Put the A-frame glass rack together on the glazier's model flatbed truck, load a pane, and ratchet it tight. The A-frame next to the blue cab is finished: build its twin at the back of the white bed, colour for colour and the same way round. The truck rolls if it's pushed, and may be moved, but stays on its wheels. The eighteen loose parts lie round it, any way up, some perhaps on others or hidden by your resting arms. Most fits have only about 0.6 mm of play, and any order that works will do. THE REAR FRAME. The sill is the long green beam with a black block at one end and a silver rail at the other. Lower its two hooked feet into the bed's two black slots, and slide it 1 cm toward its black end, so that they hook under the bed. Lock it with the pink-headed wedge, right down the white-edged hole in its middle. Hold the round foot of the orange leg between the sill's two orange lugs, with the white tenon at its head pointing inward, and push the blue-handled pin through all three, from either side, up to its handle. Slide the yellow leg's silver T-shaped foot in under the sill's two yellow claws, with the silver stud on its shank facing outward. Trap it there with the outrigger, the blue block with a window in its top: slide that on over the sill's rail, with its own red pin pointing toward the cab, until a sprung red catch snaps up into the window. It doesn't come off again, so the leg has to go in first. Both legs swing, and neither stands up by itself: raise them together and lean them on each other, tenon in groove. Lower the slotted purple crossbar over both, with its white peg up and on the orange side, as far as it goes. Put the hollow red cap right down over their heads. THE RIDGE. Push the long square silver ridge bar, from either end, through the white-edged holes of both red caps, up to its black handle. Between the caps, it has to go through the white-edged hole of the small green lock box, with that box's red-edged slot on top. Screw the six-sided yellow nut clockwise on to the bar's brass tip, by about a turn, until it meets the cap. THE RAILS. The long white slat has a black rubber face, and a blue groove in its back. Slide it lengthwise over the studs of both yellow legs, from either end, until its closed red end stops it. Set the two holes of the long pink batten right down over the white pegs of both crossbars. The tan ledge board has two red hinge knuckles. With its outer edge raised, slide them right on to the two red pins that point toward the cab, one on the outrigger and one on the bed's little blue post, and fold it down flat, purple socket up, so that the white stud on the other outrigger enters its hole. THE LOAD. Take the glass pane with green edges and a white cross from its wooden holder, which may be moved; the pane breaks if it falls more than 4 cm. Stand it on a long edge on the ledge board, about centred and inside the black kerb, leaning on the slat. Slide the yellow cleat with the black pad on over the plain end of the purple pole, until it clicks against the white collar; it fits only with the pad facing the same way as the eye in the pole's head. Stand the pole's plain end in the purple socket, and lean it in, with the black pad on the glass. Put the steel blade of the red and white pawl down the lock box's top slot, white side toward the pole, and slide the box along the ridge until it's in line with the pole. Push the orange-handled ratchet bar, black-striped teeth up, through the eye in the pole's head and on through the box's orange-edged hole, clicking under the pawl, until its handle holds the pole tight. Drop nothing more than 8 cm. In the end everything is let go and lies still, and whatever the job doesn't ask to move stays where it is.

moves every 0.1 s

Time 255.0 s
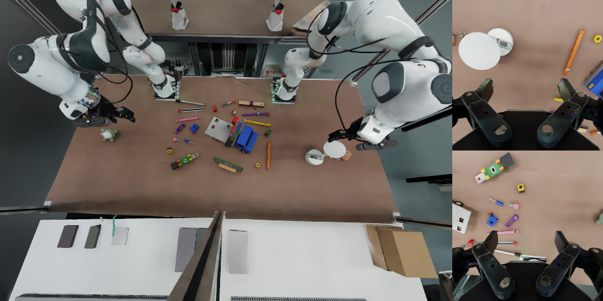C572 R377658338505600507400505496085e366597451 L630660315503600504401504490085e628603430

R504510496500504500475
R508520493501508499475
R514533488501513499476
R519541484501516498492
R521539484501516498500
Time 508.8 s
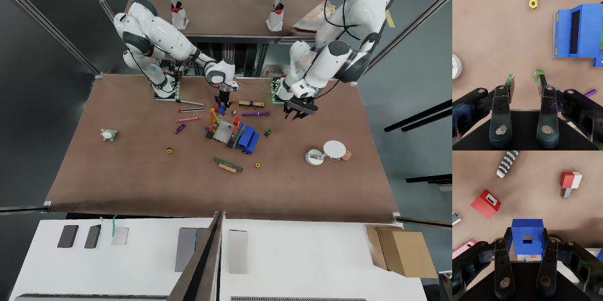C572 R492746416488596476590500456044e401613434 L586677354491598482410500544032e658600466

R510508495
R510505496
R509504495
R508502493
R507502492
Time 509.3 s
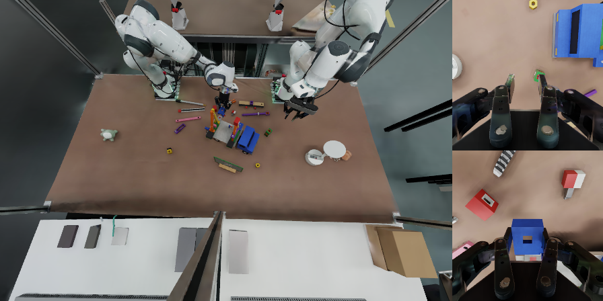C572 R492749415488596477590500456044e402615433 L586677354491598482410500544032e658600466

R506502491
R507501493
R506500494
R507499496
R507498497
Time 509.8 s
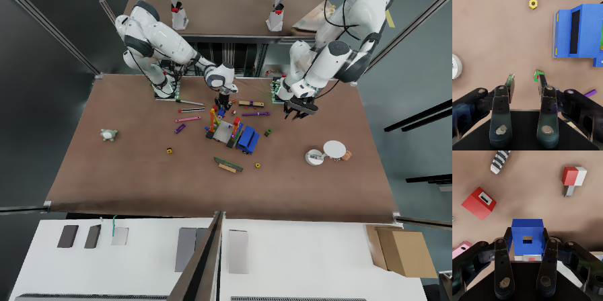C572 R492750413488596476590500456044e402615432 L586677354491598482410500543032e658600466

R507498497
R507498497
R507498497
R505499498
R502499499
hold
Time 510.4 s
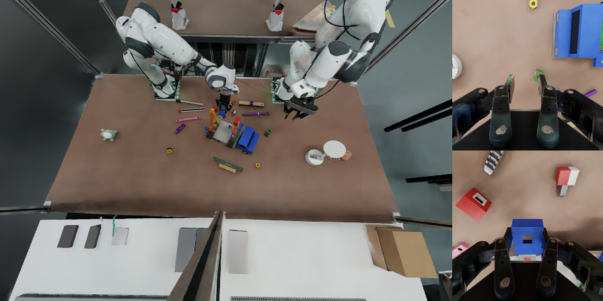C572 R494749412489597477589499455044e403616431 L586677354491598482410500543032e658600466

R499499501
R499498501
R499498501
R499498500
hold
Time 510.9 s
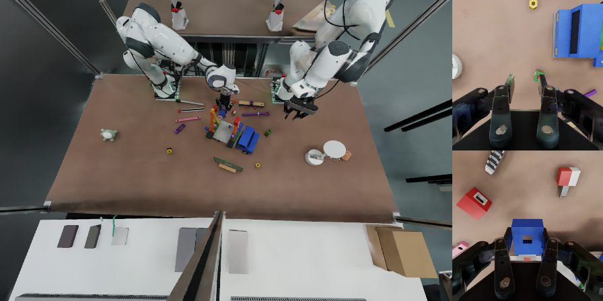C572 R494749413488597477590500456044e403617431 L586677354491598482410500543032e658600466

hold
hold
hold
hold
hold
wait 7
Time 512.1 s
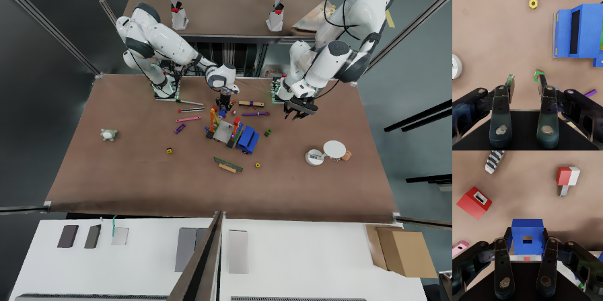C572 R494749412488597477590500456044e403617431 L586677354491598482410500543032e658600466

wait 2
R498499499500499500490
R497499497
R497499497
R497499498
R498499500
hold
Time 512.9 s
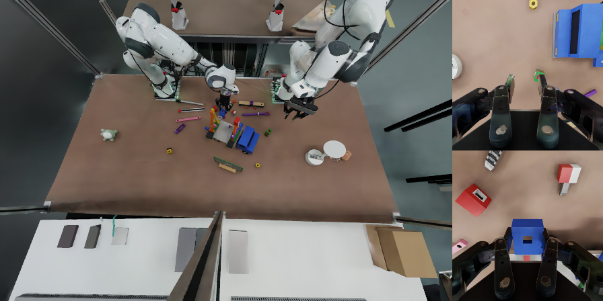C572 R493749412488597477590501456044e403616431 L586677354491598482410500543032e658600466

hold
hold
hold
hold
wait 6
R500501498
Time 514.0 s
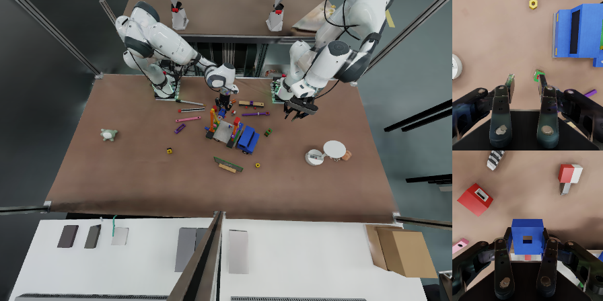C572 R493749412488596476590501457044e402616432 L586677354491598482410500543032e658600466

R500501497
R499501496
R498501495
R498501495
R498501495
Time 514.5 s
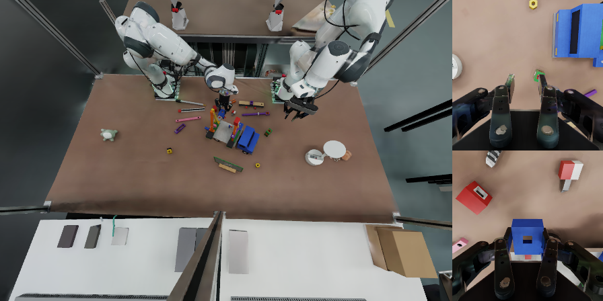C572 R492749411489597477590500456044e402616431 L586677354491598482410500543032e658600466

R499501496
R499501497
R499501498
R499500498
R499500498
R499500498
R499500498
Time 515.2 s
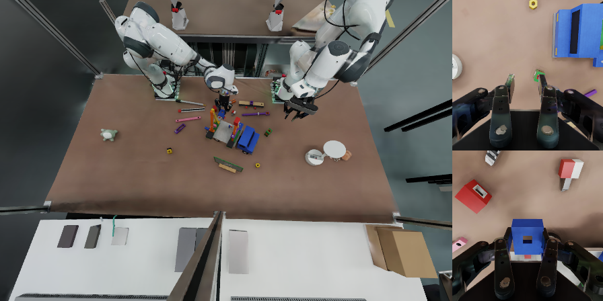C572 R492749410489597477590500457044e402616431 L586677354491598482410500544032e658600466

hold
hold
hold
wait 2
R498500496
R496500491
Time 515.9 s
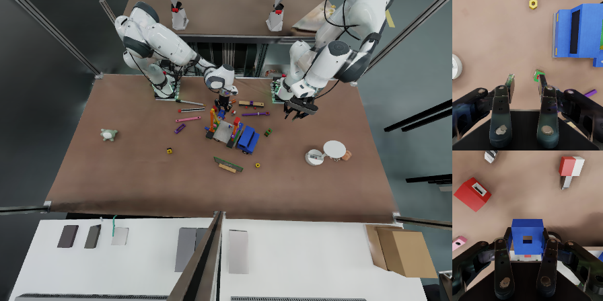C572 R492749409489597477590500457044e401616431 L586677354491598482410500544032e658600466

R494500487
R493500485
R492500484
R492500484
R492500484
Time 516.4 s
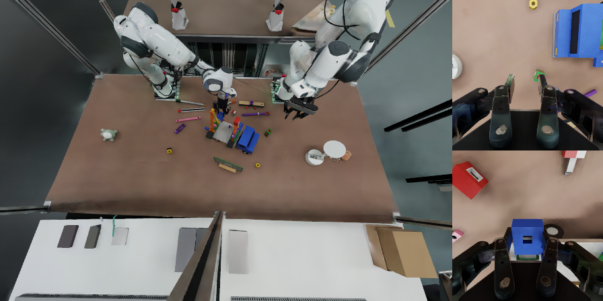C572 R489749404489597477590500457044e400615430 L586677354491598482410500544032e658600466

R492500485
R494500489
R496500492
R496500494
R497500494
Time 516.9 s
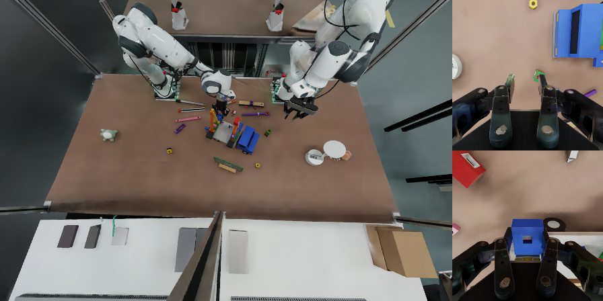C572 R487749400489597477590500457044e399615430 L586677354491598482410500544032e658600466

R496500493
R496500493
R496500492
R496499492
R495499490
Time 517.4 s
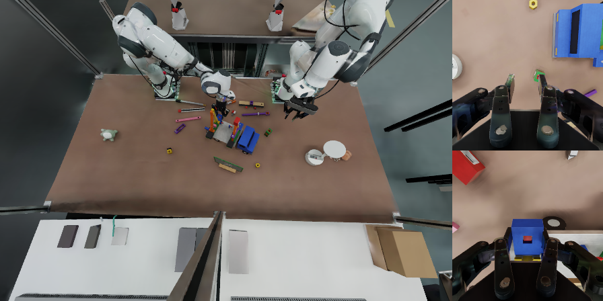C572 R487749399489597477590500457044e398615429 L586677354491598482410500544032e658600466

R495499490
R495499490
R495499490
R495499490
R495499490
R495499490
R495499490
R495499490
R496500493
R497500495
R498500498
R498500498
R498500498
R498500498
R498500498
R498500498500500500516
R498500498500500500516
R498500498500500500516
R499500498500500500510
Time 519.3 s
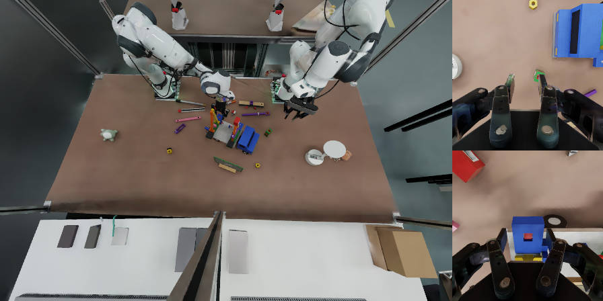C572 R486749398489597477590500456060e398615429 L586677354491598482410500544032e658600466

hold
R502501503
R503501504
R503501503
R503500503
R503500503
R503500502
R502501501
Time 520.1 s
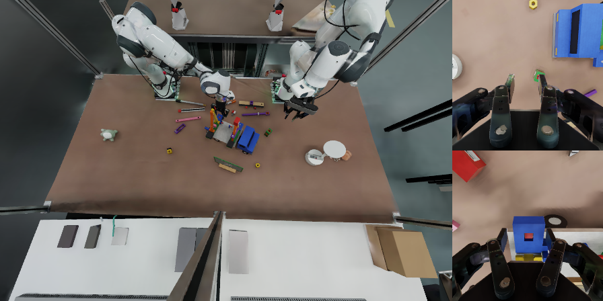C572 R486749399489597477590500457060e397614430 L586677354491598482410500544032e658600466

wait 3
R502490502
R503479505
R497469511500505499500
R489461515500510498500
R477464516500517496490
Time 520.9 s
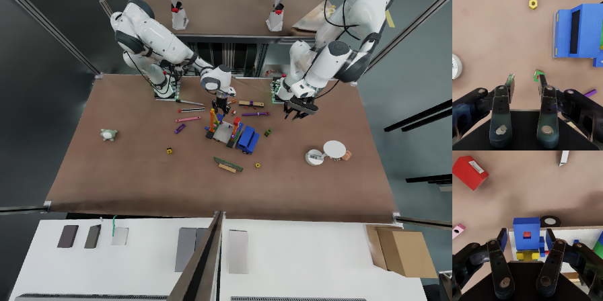C572 R488742403491597479588498453059e396611434 L586677354491598482410500544032e658600466

R467471517499522495490
R462478517499526494491
R461484518499527493500
R462486518500528493500
R462487517499528493500
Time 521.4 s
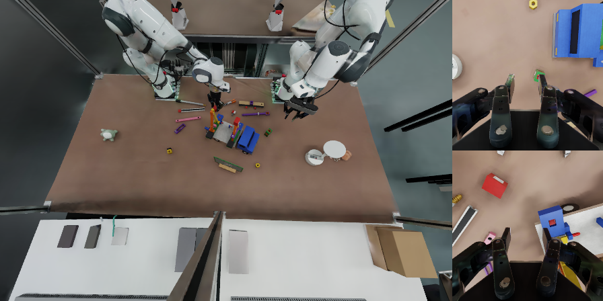C572 R479736409492598483573494432050e389603446 L586677354491598482410500544032e658600466

R463486516499528493500
R463486514498529493500
R462486511498529494500
R462486509498529494500
R461486506498529494500
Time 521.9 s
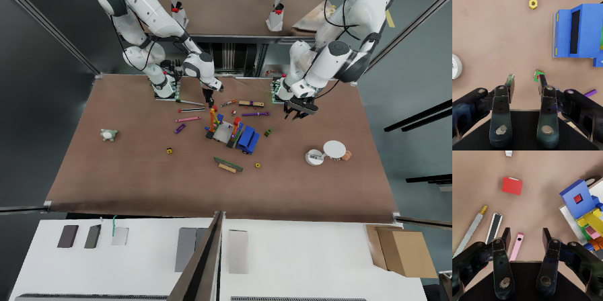C572 R465733417494599490543493410050e383597466 L586677354491598482410500544032e658600466

R461487503497528494500
R461488499497528494500
R462489498498528494500
R463490497499529494500
R465491496500529494500
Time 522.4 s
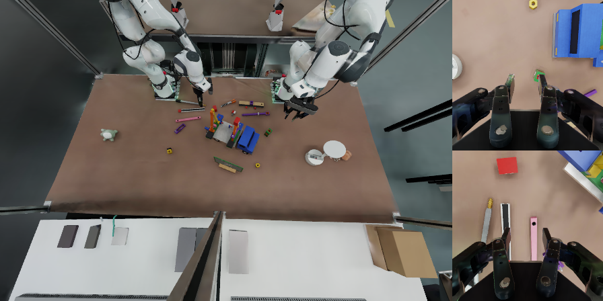C572 R450730417497600492510492401050e377596483 L586677354491598482410500544032e658600466

R466493495500528494500
R466494494501528494500
R467495493501528495500
R467495493502528495500
R468495493502528496500
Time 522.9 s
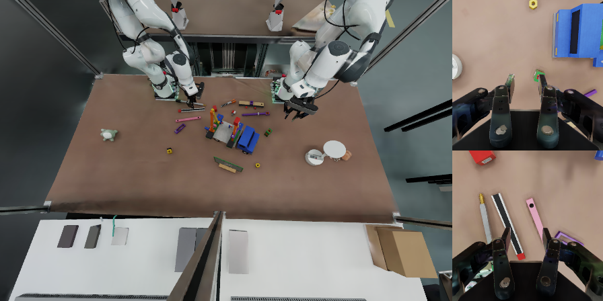C572 R437730413500600495476495403050e373597491 L586677354491598482410500544032e658600466

R467495493503528496500
R466495493503528496500
R465495492504529497500
R464494491504529497500
R465494492505529497500
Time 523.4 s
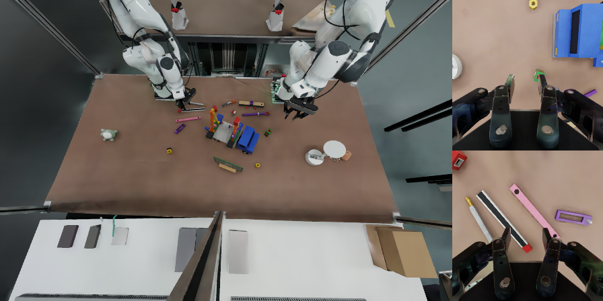C572 R425730410503600498445500416050e371598495 L586677354491598482410500544032e658600466

R466494492505529497500
R466495492505528497500
R466495492505528498500
R466495493506528498500
R467495493506529498500
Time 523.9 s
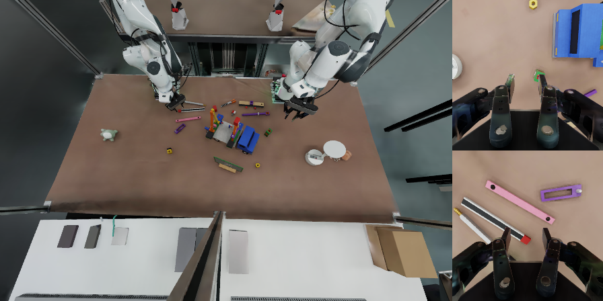C572 R411730406506600502421506439050e371598497 L586677354491598482410500544032e658600466

R468494493506529498500
R468495492506529498500
R468495492507529498500
R468496491507528498500e513501498
R469496490507528499500e514499493
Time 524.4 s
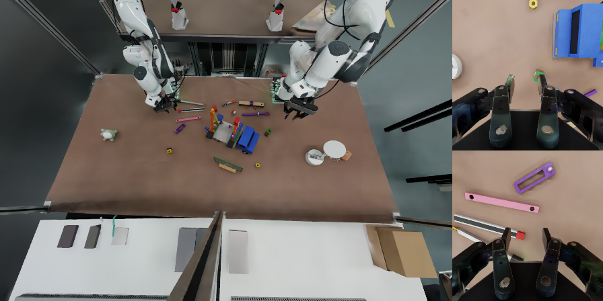C572 R398730402508599506405510470050e374598496 L586677354491598482410500544032e658600466

R472498486507528499500
R476500482507528499500
R484504477508528499500
R490509473509528498500
R498516468511528498500
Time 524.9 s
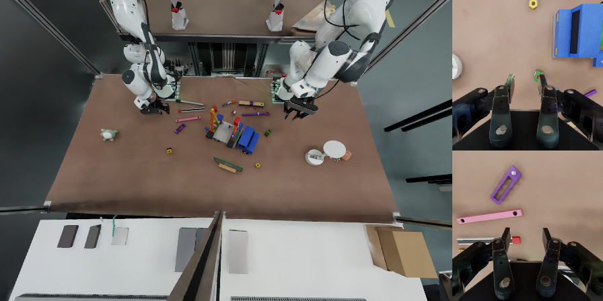C572 R387731397511599507401510504050e377598490 L586677354491598482410500544032e658600466

R504521464511527499500
R509522466510523499500
R511521470509519499500
R511519474508516500500
R510516475507514500500
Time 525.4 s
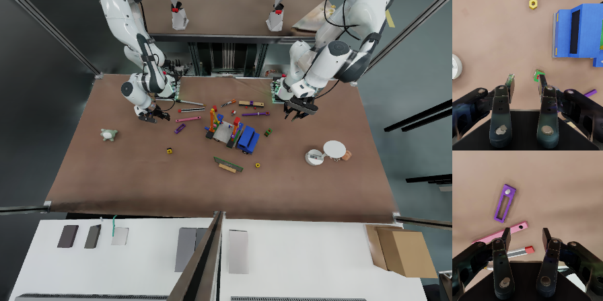C572 R388736389514598512406510531050e376595473 L586677354491598482410500544032e658600466

R510514476507514501500
R510514477506514501500
R510515477506514501500
R510516477506513500500
R509517478506513500500
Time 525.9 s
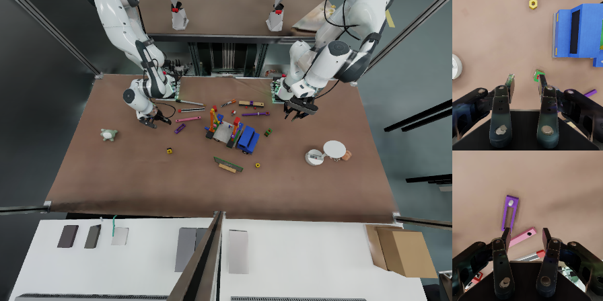C572 R390740384515598514412507547050e373596462 L586677354491598482410500544032e658600466

R509517478506514500500
R510518478506514501500
R510518478506514501500
R511519478506512500500
R511521479505510500500
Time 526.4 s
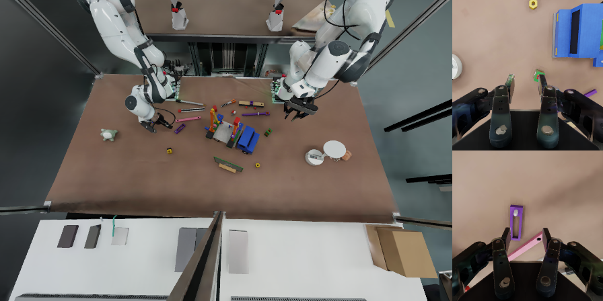C572 R392744380516597516419503559050e370597454 L586677354491598482410500544032e658600466

R511522480505509500500
R510523481504509500500
R510524485504507500500
R509524488503505500500
R508522491502503499500
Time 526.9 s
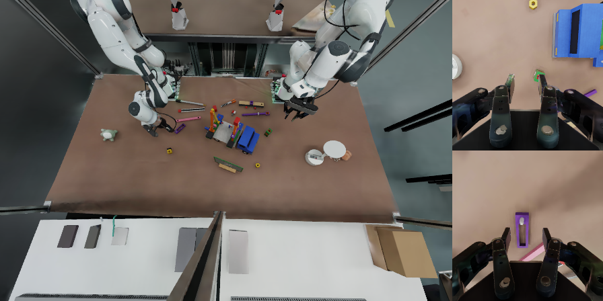C572 R394750376517597518425501566050e367600444 L586677354491598482410500544032e658600466

R507520492
R506515493
R505514493
R505514494
R505515494
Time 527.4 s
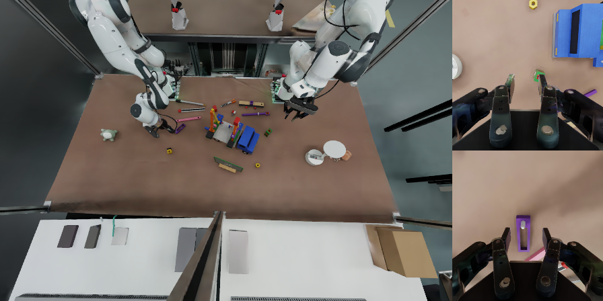C572 R395753376518597518425502566050e366601441 L586677354491598482410500544032e658600466

R506516495
R505514495
R505512495
R505510494
R504508494
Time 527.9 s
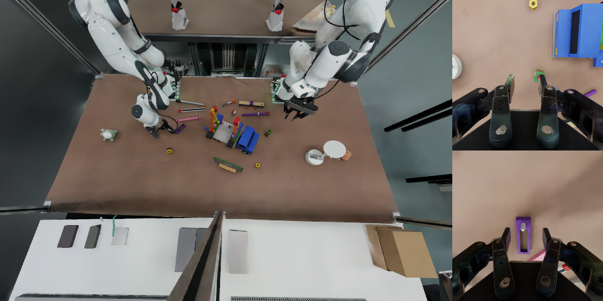C572 R396755376518597518425502566050e365602439 L586677354491598482410500544032e658600466

R504507494
R504507494
R504506495
R502504497
R501502498
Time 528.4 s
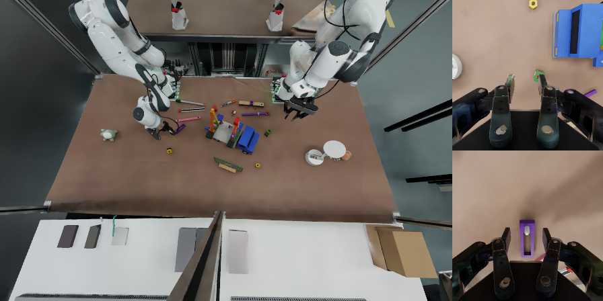C572 R397757375518596519426501567050e364603435 L586677354491598482410500544032e658600466

R499499500
R499497501
R499497501
R499497501
R499497501
R499497501
R499497501
R499497501
R499497501
R498497501
R498497501
R499498502
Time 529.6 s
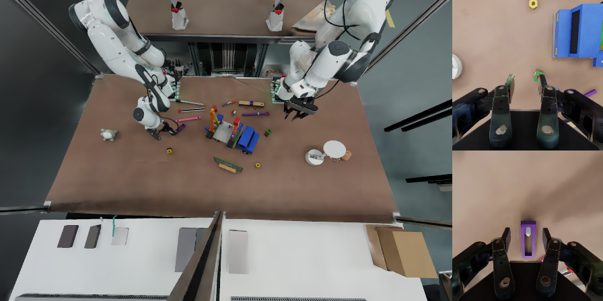C572 R397757374518597519426501567050e364604435 L586677354491598482410500544032e658600466

R499498502
R499499503
R499500504
R499500504
R499500504
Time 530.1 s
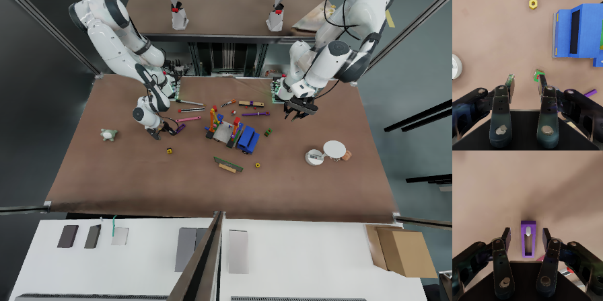C572 R397757374518597518426501567050e364603435 L586677354491598482410500544032e658600466

R499500503
R500500502
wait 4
R502506502
R502510503
R503514503
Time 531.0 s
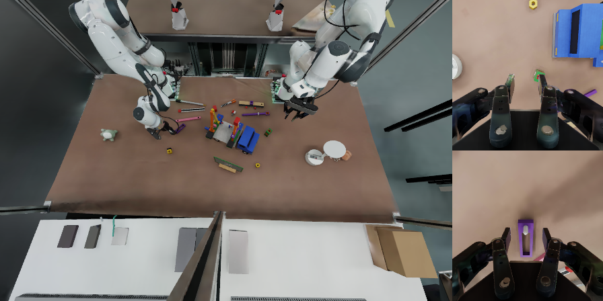C572 R397758376518597519426500567050e364603436 L586677354491598482410500544032e658600466

R503516501
R504517499
R503517497
R503518496
R503519496
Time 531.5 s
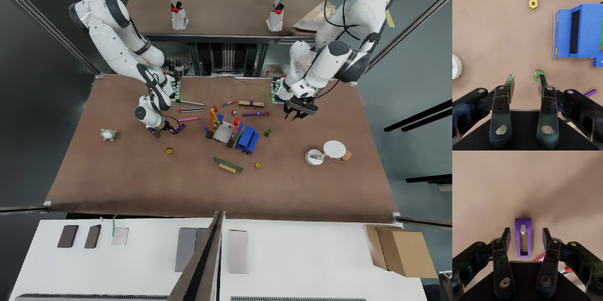C572 R397759378517597519426500567050e365603435 L586677354491598482410500544032e658600466

R504520495
R504521496
R504519495
R504517495
R503515494
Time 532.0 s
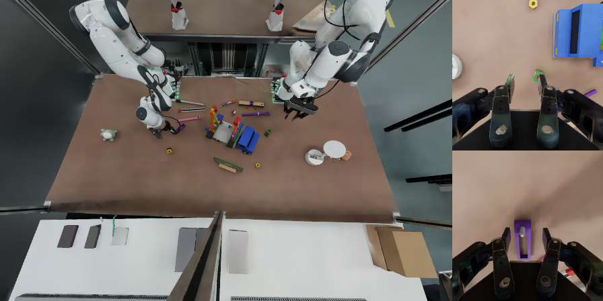C572 R397761378517597519426500567050e364604433 L586677354491598482410500544032e658600466

R503513494
R503513494
R503512495
R503509496
R503505496
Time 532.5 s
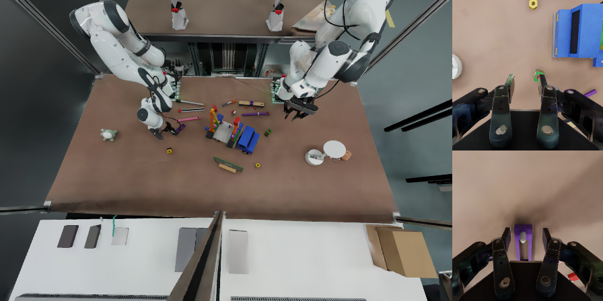C572 R397764378517597519426500567050e364606431 L586677354491598482410500544032e658600466

R502501495
R501499496
R500497498
R500497500
R500498502
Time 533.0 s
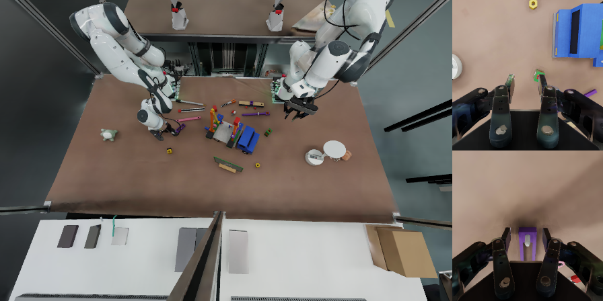C572 R398765376518597519426501567050e363607429 L586677354491598482410500544032e658600466

R499498502
R499498502
R499498502
R499498502
R499498502
R499498502
R499498502
R499498501
R499498501
R499498500
R499498500
R499498500
R499498500500500501460
R499498500500500501460
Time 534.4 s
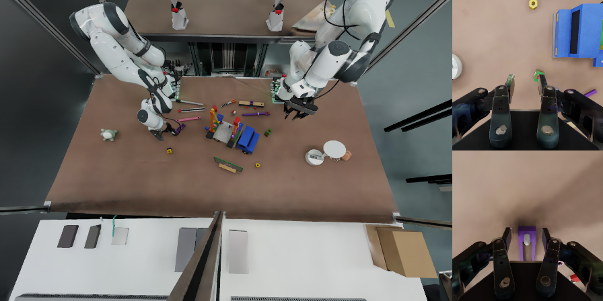C572 R398765376518597519426501567041e363607429 L586677354491598482410500544032e658600466

R499499500500500501460
R499499500500500500468
R499500501500500500473
R500500501500500500473
R500501501500500500473
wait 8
R500489501
R500478501
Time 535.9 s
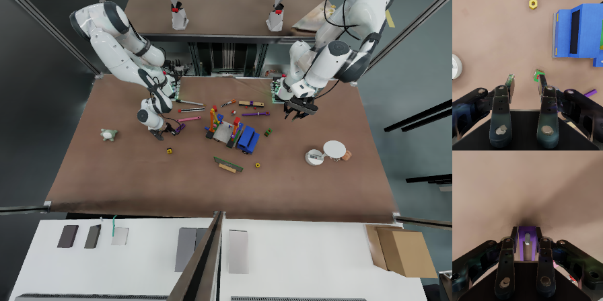C572 R398764377517597519426500567028e364606431 L586677354491598482410500544032e658600466

R506461500500499499490
R514446499499499497490
R526436497497497494490
R534431496495495492490
R539432496494493490490
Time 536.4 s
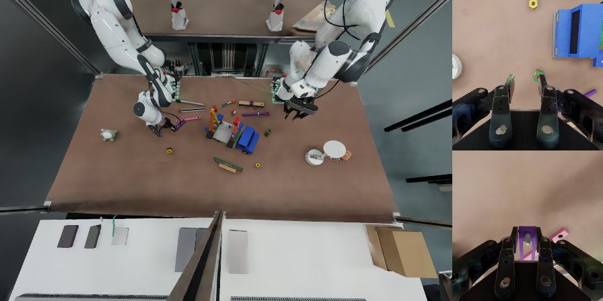C572 R405746376520596518425503566028e369599445 L586677354491598482410500544032e658600466

R541434495494493490490
R544436494494492489490
R546437493494492488490
R549438492494492488490
R550438492494492488490
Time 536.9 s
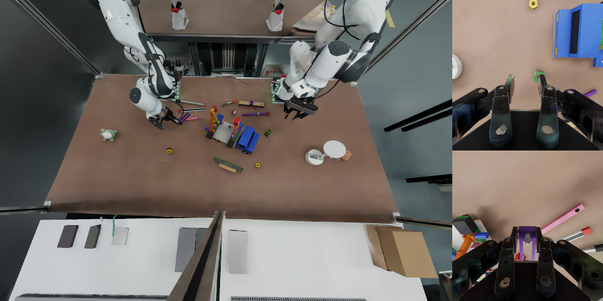C572 R420723376528595514421515559028e375596463 L586677354491598482410500544032e658600466

R553440491494492488490
R555441491493492487490
R558444491493492487490
R560446491493492487490
R563449491494492487490
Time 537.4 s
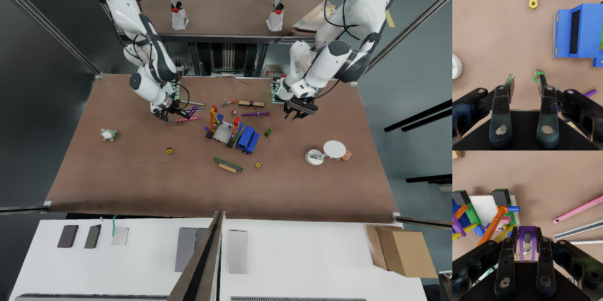C572 R439703374537592508419528551028e377595472 L586677354491598482410500544032e658600466

R565452490494492487490
R565455490494492488490
R564458489494492488490
R556466489496494489490
R547475488497496490490
